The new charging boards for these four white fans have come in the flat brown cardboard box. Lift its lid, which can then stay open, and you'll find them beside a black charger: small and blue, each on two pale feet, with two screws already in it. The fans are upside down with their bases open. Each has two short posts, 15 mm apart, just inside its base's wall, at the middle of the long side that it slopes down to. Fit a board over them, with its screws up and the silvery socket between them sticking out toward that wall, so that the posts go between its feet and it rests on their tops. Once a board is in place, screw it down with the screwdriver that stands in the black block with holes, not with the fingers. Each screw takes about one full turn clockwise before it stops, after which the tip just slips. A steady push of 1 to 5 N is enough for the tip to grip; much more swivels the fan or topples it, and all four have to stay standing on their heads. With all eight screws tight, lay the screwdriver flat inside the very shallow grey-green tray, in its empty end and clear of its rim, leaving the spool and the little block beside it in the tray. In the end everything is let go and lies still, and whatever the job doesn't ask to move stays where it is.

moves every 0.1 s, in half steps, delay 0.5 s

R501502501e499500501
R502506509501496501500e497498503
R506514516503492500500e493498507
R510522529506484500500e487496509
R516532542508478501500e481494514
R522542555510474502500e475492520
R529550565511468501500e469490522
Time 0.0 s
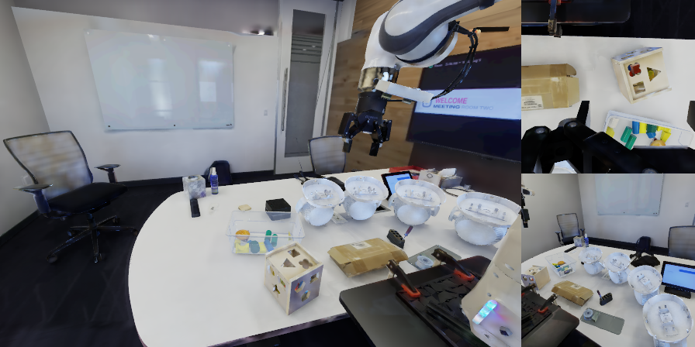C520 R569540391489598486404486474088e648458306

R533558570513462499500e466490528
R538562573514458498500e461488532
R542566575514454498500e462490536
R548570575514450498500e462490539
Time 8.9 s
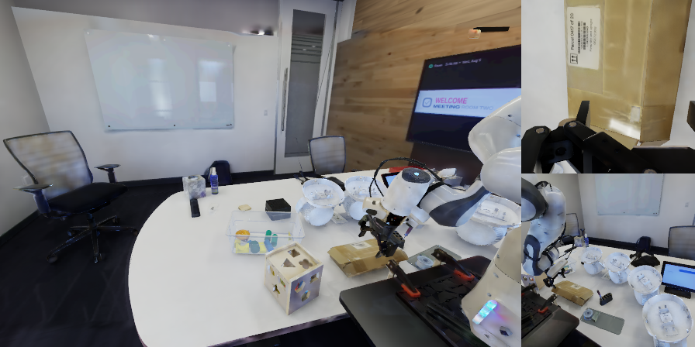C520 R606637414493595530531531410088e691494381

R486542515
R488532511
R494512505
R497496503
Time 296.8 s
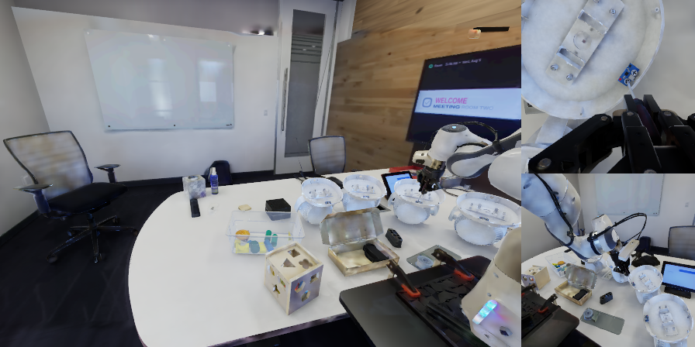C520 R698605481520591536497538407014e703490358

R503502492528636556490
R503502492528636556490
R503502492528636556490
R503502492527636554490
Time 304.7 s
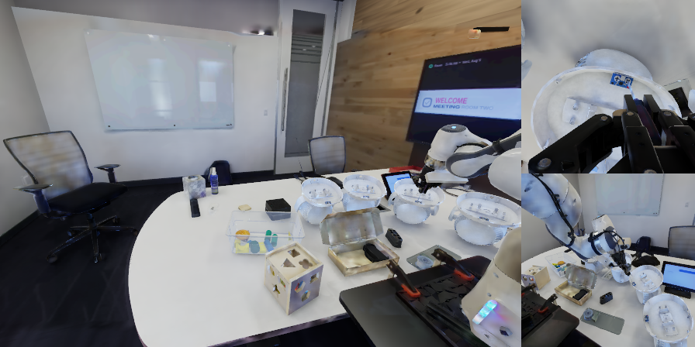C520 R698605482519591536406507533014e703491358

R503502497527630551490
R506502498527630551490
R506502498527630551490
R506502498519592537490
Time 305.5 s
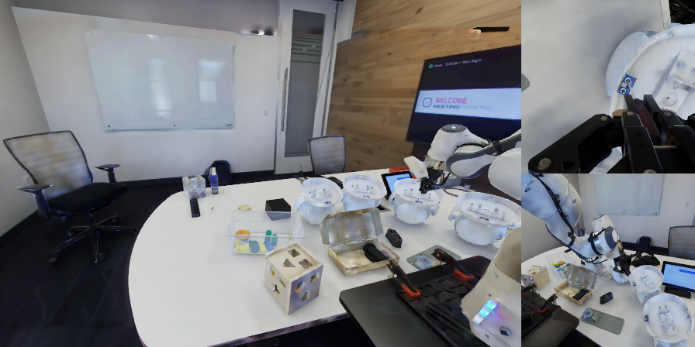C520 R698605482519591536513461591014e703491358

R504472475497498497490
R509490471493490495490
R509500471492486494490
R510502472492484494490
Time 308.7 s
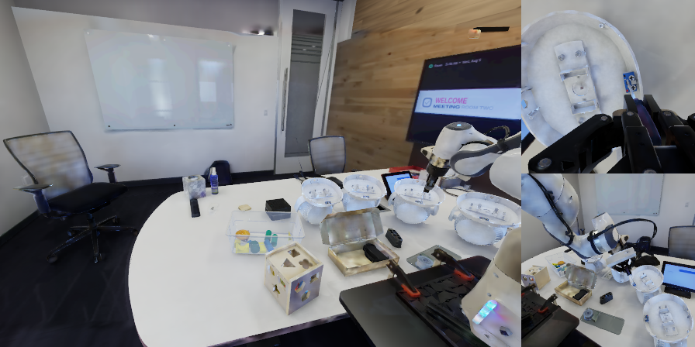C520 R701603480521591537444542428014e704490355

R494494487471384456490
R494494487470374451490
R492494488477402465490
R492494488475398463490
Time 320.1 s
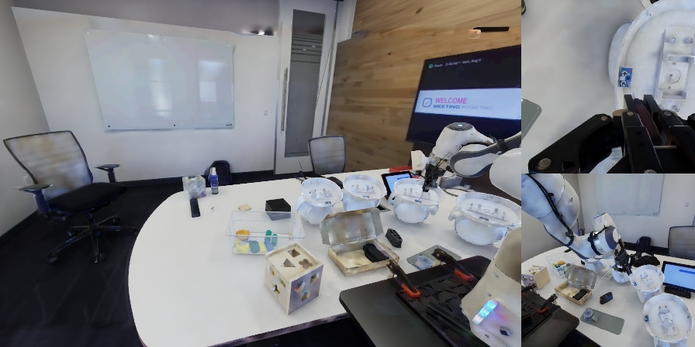C520 R700602482517591538536458583014e704490355

R505494482467360439490
R505494482467360439490
R505494482467360439490
R507494483467360439490
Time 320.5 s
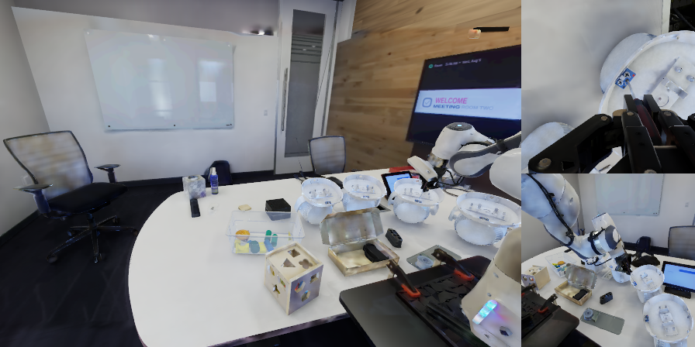C520 R700602482517591538477466591014e704490356

R507494483474400456490
R507492483482440471490
R507492483488472484490
R508492485491486490490
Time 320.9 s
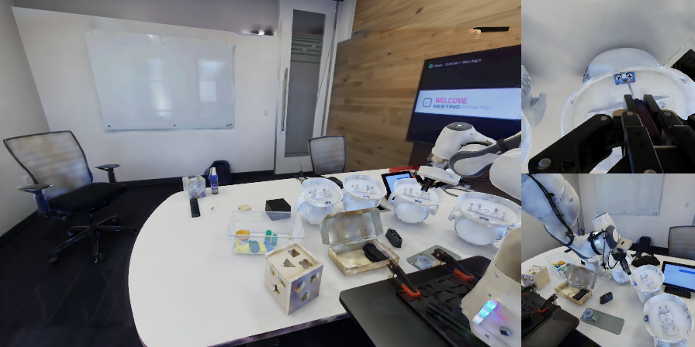C520 R699603482518591538417493555014e704490356

R506492486493492493490
R506492486493494493490
R506492486495496494490
R504492486495500497490
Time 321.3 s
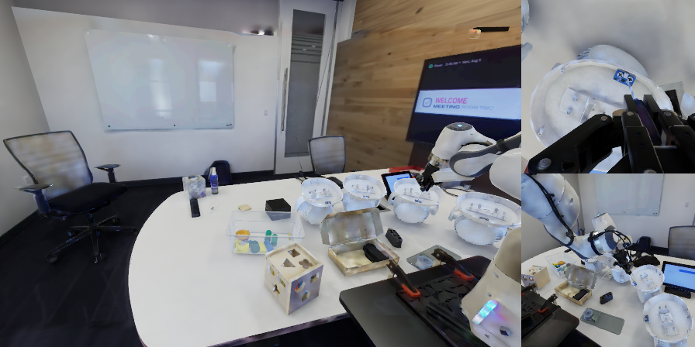C520 R699603482518591538402515509014e704491356

R502492487
R501494489
R501496492
R500498494
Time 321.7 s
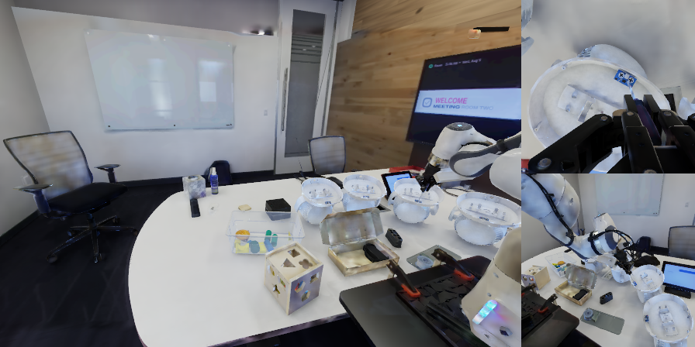C520 R700603481518591537402517506014e704491355

hold
hold
hold
hold
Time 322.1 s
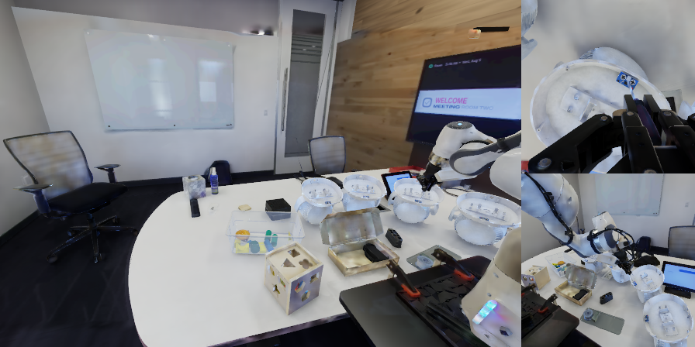C520 R700602480519592536402518505014e704490355

hold
hold
R502506506e502506506
R506516510501500499490e506514513
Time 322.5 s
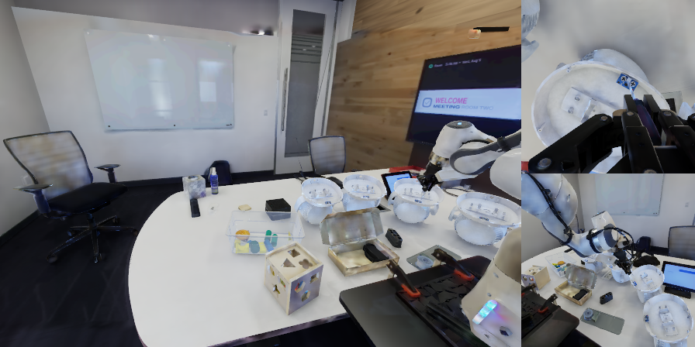C520 R700602480519592535402519505014e703489355

R509522513e509520516
R508522515e507520517
R503516519
R501510523
R501508523
R501508523
R502508520
R500508518
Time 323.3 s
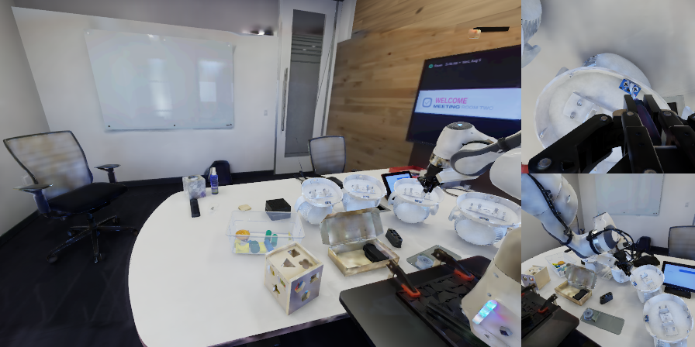C520 R701603479520592534402519505014e703489355

R498508515
R498506510
R498504504
hold
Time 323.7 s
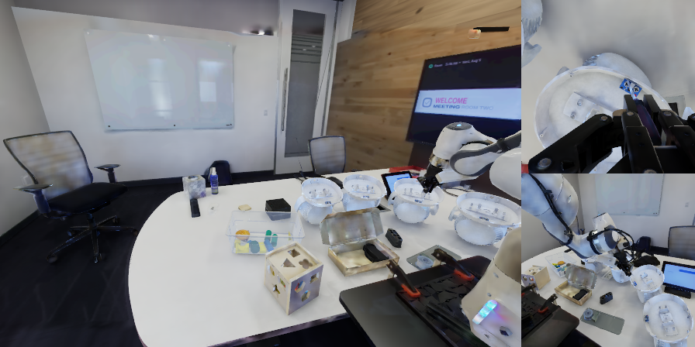C520 R702603480521592535402520505014e703490356

hold
hold
R499496499
R500496497
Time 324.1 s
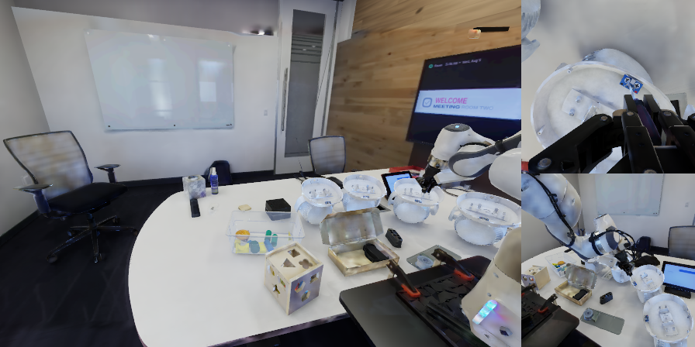C520 R701605481520591535402520505014e704491357

R500496497
R499496499
R500496497
R500496497
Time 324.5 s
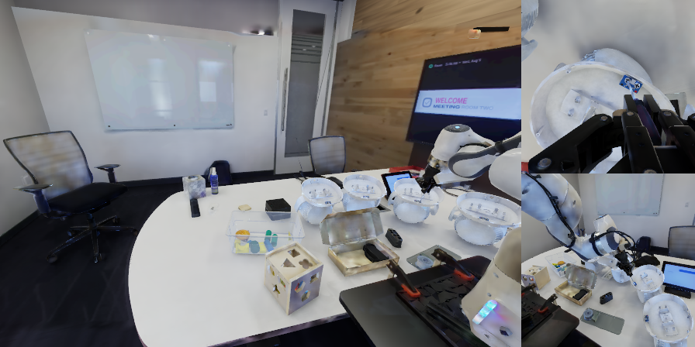C520 R701605482520591536402519505014e704492357

R500496497
R500496497
R502498496
R502498496
R502498496
R500498497
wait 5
R500504500
R501508501
R501508501
R501506501
R501506501
R501506501
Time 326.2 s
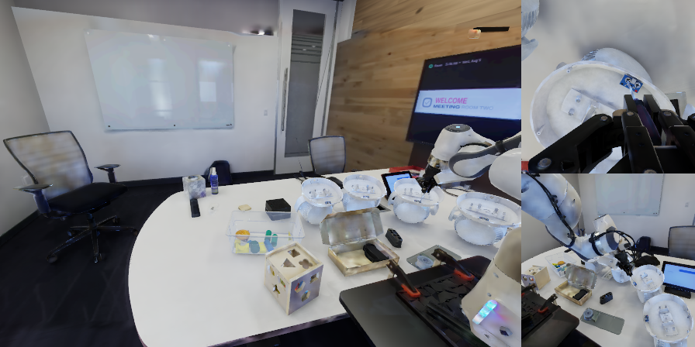C520 R701605481520591536402519505014e704491357

R501506501
R501506501
R500506503
R498504504
R498504504
R498504504
R498504504
R498504504
R498502504
R500502503
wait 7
R501502501506538513490
R501502501515574529490
R501502501522602540490
R503502500523614544490
R503502500524618545490
R504502499526622547490
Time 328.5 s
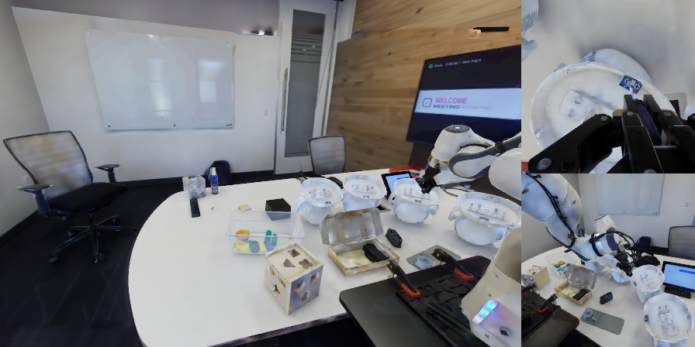C520 R701605481520591536402519507014e704492357

R504500499526622547490
R506500498526624547490
R506500498526624547490
R506500498526624547490
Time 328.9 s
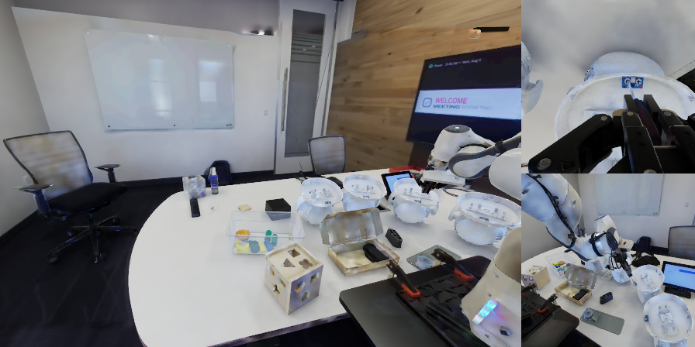C520 R701605482520591536416497554014e704492357

R507502496526624547490
R507502496526624547490
R507502496515586532490
R506502495507550517490
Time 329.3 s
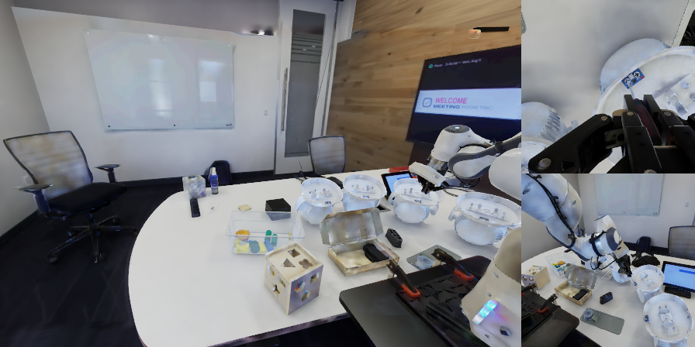C520 R701605482519591536467471590014e704492357

R501478486502524509490
R496456477500512503490
R497460481497502500490
R495470483493492495490
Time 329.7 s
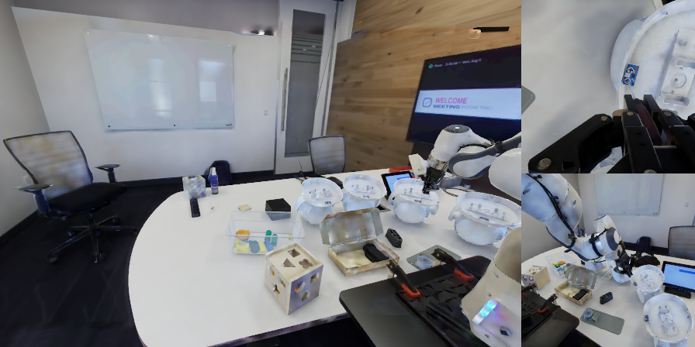C520 R701605482519591537532459585014e704492357

R495486483491486492490
R495496486488480489490
R494498487489484491490
R494498487480446475490
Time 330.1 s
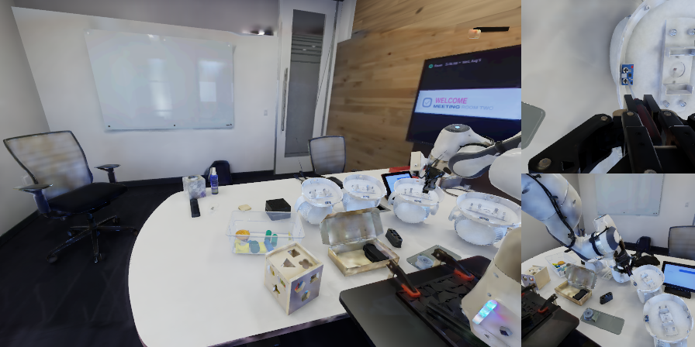C520 R701603483519591538547458578014e704491357

R498498486474412462490
R500498484477420465490
R504496483474406459490
R502496485470394454490
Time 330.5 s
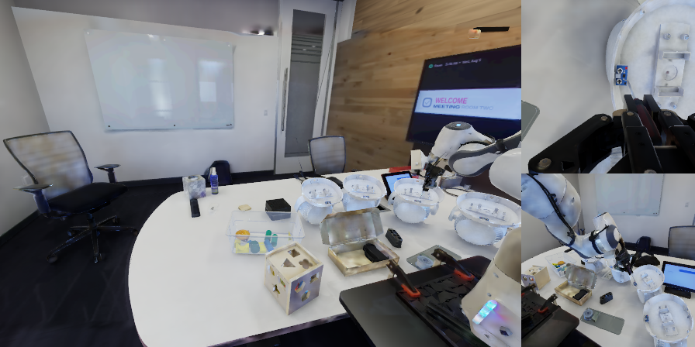C520 R701602483519590538541457581014e704491356

R502496485474412462490
R504496483473402457490
R505496485472392453490
R505496485474412462490
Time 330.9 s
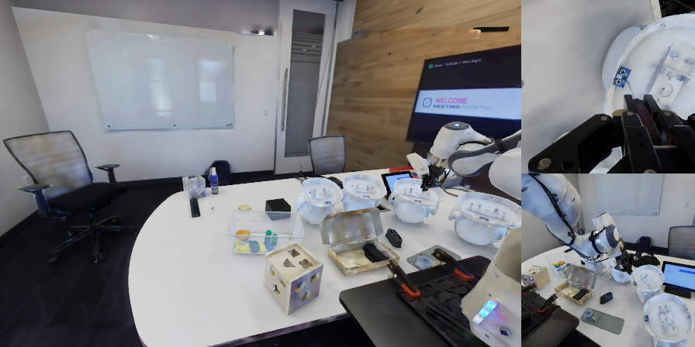C520 R700602484519591538498462592014e704491357

R505496485473402457490
R505496485472392453490
R505496485474410462490
R505496485483444475490
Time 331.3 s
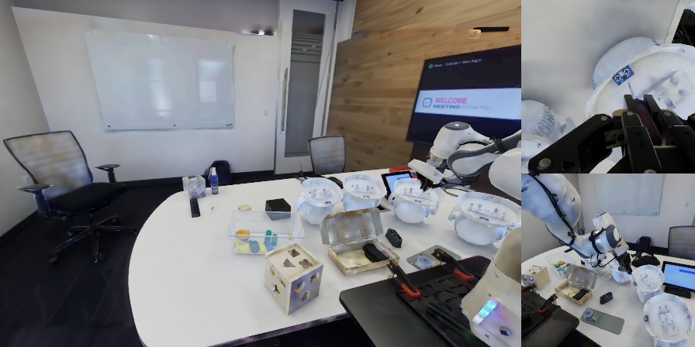C520 R700602484519591538452475584014e704491357

R505494488488472487490
R505494488491486492490
R505494488493492495490
R505494488493496495490
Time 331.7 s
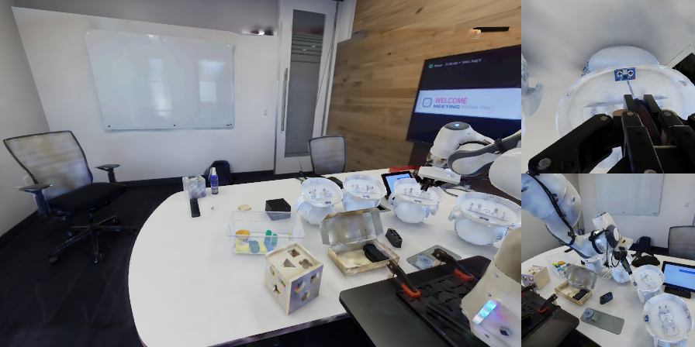C520 R700602483519591538411500546014e704491357

R505494488495498497490
R504494489
R502492490
R501494492
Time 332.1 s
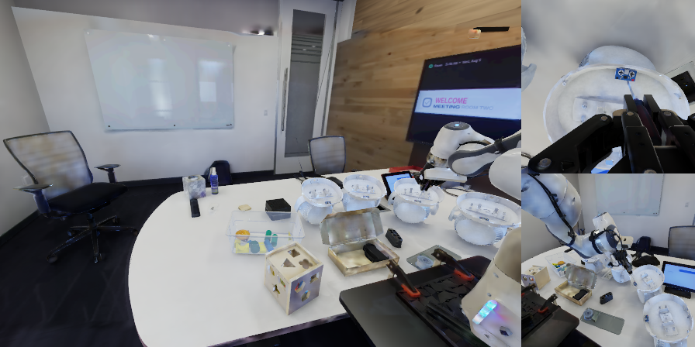C520 R700602483519591538407505536014e704491357

R498496491
R496500493
R496502493
R499502496
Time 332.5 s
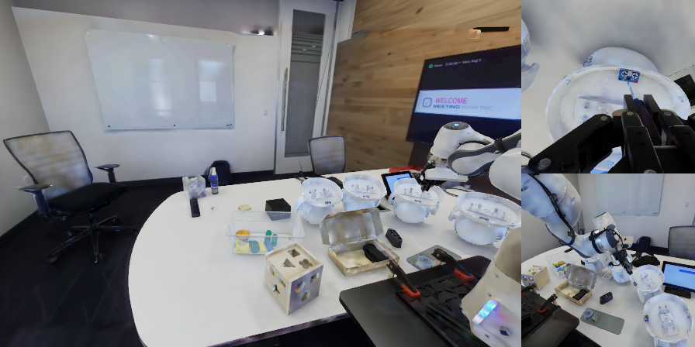C520 R701602483520591536407507535014e704491356

R499500499
hold
hold
R502474487
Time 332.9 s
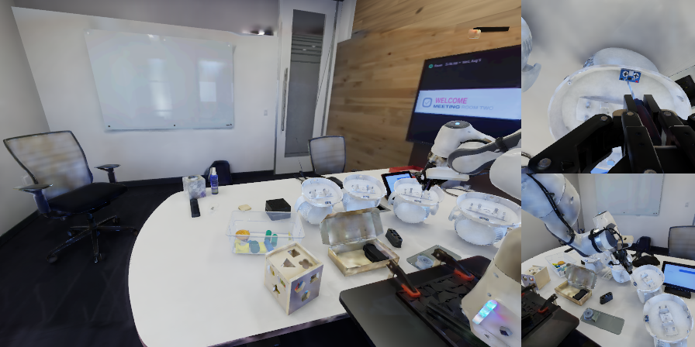C520 R701602482520591536406507535014e704491356

R503452473
R520442450499504499490
R540442430497508497490
R542456433498508494490
R552472432498510494490
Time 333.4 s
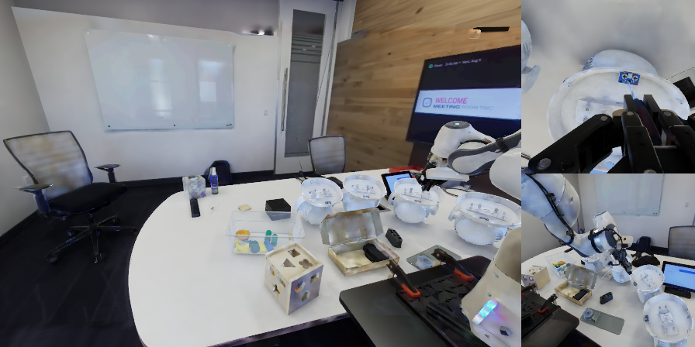C520 R700602482520591535406507535014e704490355

R556482434499510496490
R549488446499510499490
R554490447500510497490
R560490447501510499490
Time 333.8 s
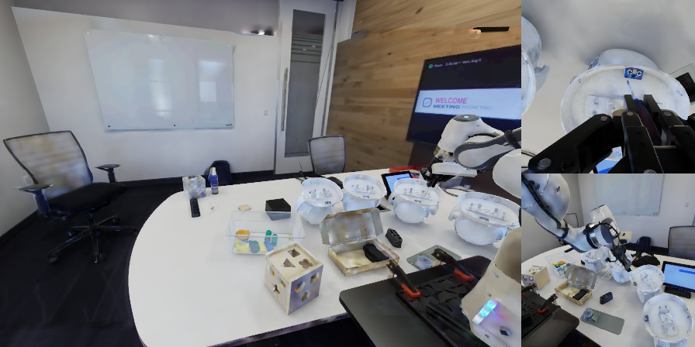C520 R703594476519592535407505537014e703486348

R552490456503508497490
R557488455504508499490
R560488453504508499490
R552486459504508499490
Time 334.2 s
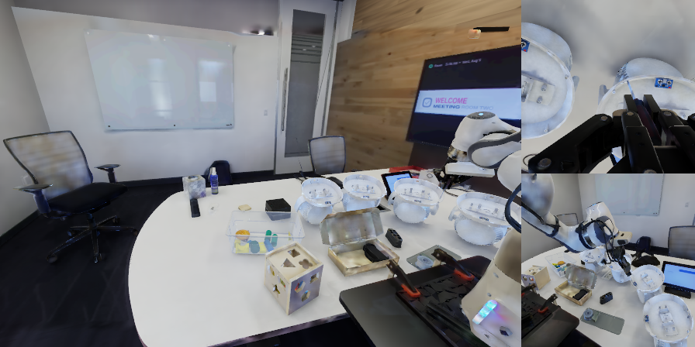C520 R712593465523592531410508544014e701482340

R557486455504508499490
R560486453506508498490
R552486462506508498490
R556494461506508498490
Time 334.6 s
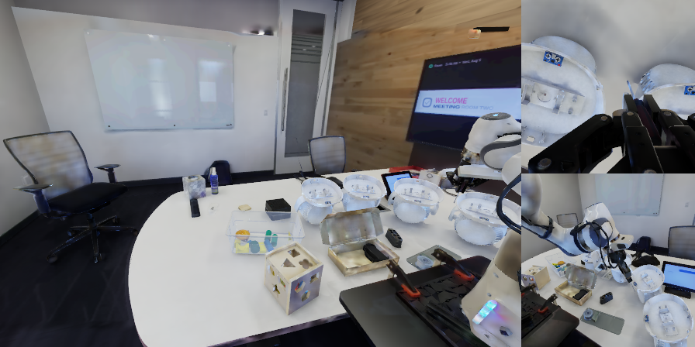C520 R720593458525592529413509548014e700480335

R556502467506508498490
R557506471506506498490
R542504484506504498490
R534510499504502496490
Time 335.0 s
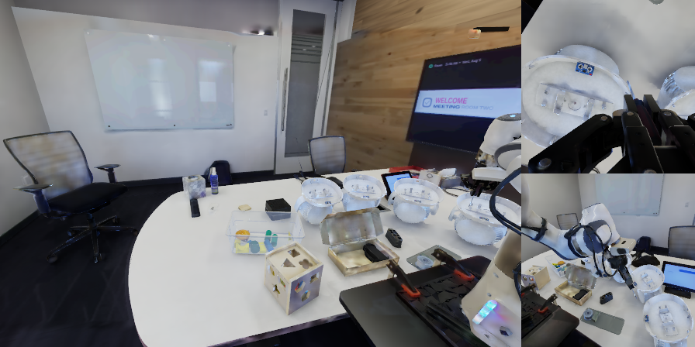C520 R729593450527592527416509553014e699479330

R529514512506500495490
R530518519506500495490
R528518526507500496490
R525516528509502498490
